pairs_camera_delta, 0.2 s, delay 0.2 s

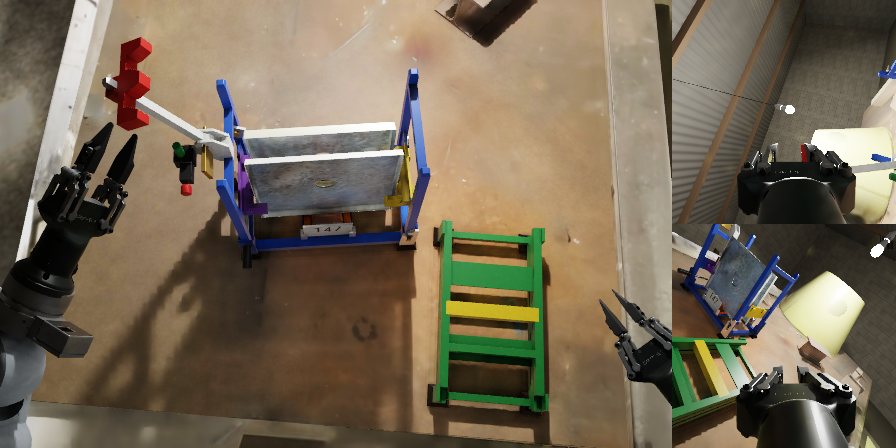R 405 113 942, -41 -73 55, 61 -66 -43, 21. L -246 -98 728, 48 -88 0, 35 19 92, 41. Camera 1149, 0 -32 -95

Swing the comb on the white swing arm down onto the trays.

R: position x=+0 y=+0 z=+0 rotation rx=+0.1 ry=-0.1 rz=+0.0 grip=-1 | L: position x=-20 y=+13 z=+33 rotation rx=-6.6 ry=+3.9 rz=-5.8 grip=+1
